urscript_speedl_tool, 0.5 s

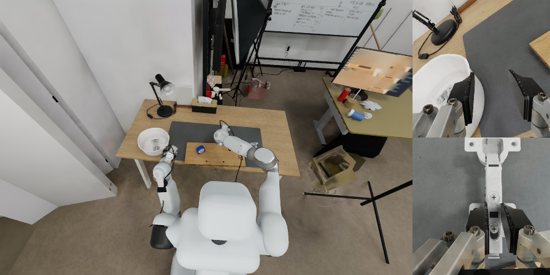R 173 1113 897, 21 77 60, 96 -4 -28, 16. L -218 1002 705, 0 48 88, 85 46 -25, 34. Camera 1162, 2 79 62, 100 -2 0

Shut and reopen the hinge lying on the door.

speedl(in_tool([-0.014, -0.001, 0.035, -0.04, 0.03, 0.01]), a=5) # right
rq_move(255) # right
speedl(in_tool([-0.001, 0.000, 0.000, 0.00, 0.00, 0.00]), a=5) # left
rq_move(169) # left
